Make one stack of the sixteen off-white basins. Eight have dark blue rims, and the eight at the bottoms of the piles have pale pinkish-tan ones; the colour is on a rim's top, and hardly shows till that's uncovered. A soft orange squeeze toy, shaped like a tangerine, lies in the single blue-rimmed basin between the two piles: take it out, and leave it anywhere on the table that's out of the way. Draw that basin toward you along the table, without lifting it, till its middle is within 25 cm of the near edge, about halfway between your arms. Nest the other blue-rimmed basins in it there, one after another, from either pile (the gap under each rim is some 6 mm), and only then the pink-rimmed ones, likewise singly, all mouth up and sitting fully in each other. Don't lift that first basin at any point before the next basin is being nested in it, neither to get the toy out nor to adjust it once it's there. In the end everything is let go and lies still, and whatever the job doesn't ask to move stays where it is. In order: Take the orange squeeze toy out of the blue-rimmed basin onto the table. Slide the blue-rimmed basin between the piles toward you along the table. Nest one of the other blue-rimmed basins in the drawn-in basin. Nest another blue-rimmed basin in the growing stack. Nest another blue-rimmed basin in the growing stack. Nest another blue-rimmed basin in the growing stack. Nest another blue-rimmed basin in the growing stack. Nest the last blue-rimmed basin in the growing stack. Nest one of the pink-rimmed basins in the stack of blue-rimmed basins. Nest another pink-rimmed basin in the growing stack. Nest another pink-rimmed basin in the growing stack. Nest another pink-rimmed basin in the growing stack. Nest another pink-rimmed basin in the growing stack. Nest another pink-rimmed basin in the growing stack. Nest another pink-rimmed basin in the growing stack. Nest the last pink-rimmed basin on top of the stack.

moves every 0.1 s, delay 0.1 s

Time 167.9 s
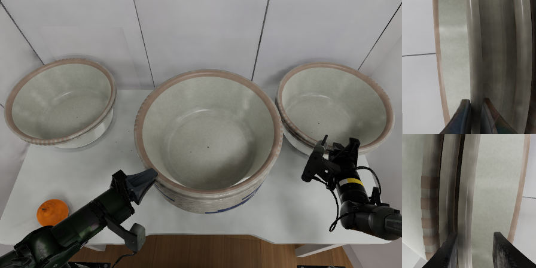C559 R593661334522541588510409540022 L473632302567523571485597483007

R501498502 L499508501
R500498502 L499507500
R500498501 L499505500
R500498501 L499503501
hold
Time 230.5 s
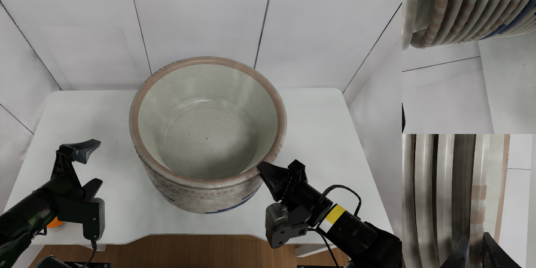C559 R528621302439526575484403520007 L443624306528551582483586452099

R500503500
R500502500
R500502500
hold
hold
hold
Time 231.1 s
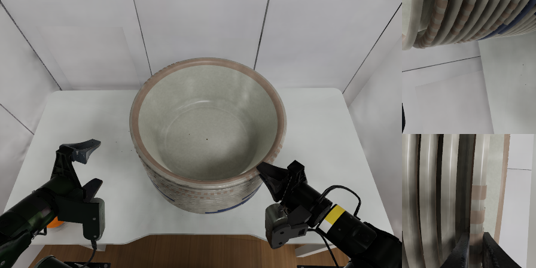C559 R528621302439526575483404520007 L443624306528551582483586453099

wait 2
R500499500500500500514
R500500500500500500514
R500500499500500500510
R501503498
R508501492
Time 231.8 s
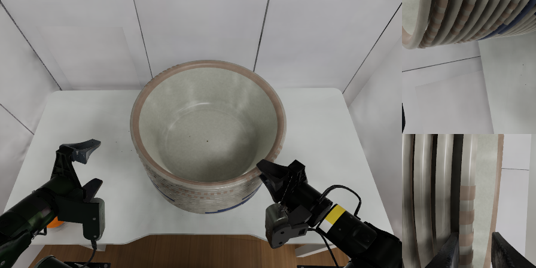C559 R528620302439525575484403520020 L443624306528551582483586452099

R514499486
R523501490496505497500
R529504496493509494500
R536507504490514493540
R539513508486517492540
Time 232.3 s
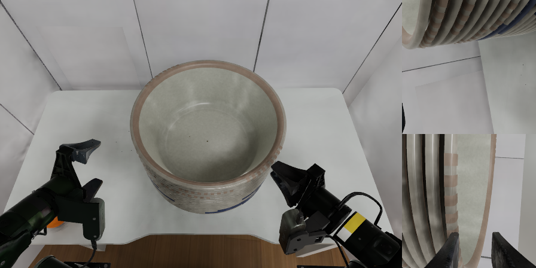C559 R535616299444525579485403520028 L443624306528551582483586453099

R528516505488512494540
R526516503488511495540
R525515502489511495531
R525514502488511495514
R517513500490507496500
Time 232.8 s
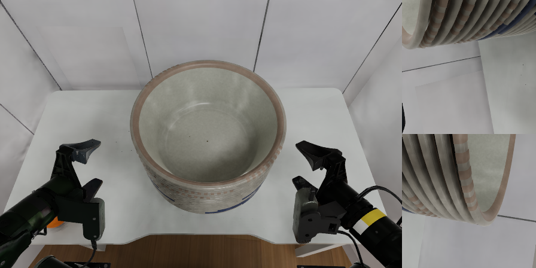C559 R548617303464537585484407534099 L443624306528551582483586453099

R514514499491506497500
R512515498491505497500
R511515498490505498500
R510515498491505498500
R509515498491504498500
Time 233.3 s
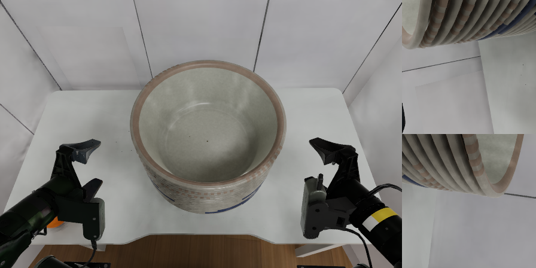C559 R553617303471542586486409539099 L443624306528551582483586453099

R509515498491504498500
R510515498491505498500
R508515498491504497500
R505515498492502498500
R503515499493501498500
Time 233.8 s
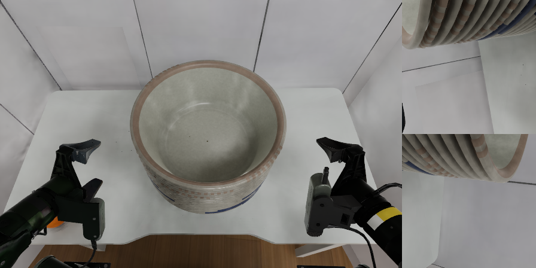C559 R556617303476545586488411543099 L443624306528551582483586452099

R501515498493500498500
R500515498493500498500
R500514498493500499500
R500511498495500499500
R500507499
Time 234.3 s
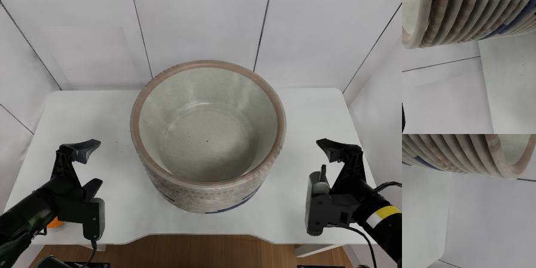C559 R557620303478549584487413547099 L443624306528551582483586453099

R499504499
R499503499
R500502499
hold
hold
